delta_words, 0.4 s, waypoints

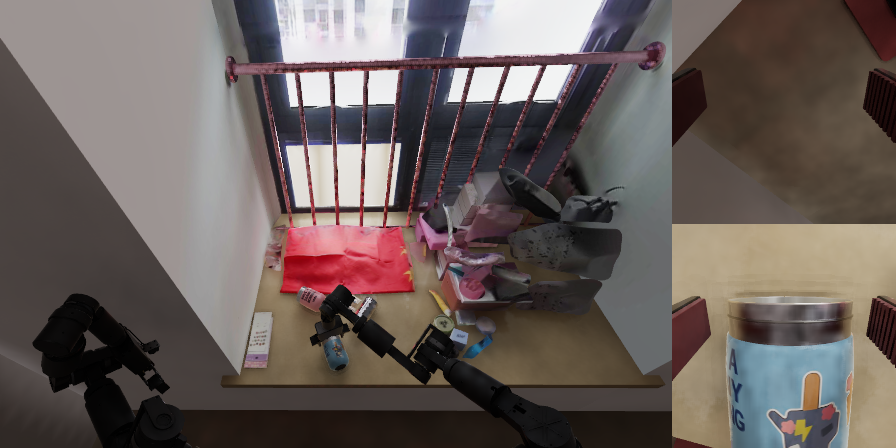R -64 1245 563, -2 98 19, 94 -5 34, 86. L -531 914 307, 3 100 -7, 74 -7 -67, 86. Camera 1305, -2 71 70, 100 3 0

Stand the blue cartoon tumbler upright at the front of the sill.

R right 3 down 40 away 2 tipaway 0 L right 0
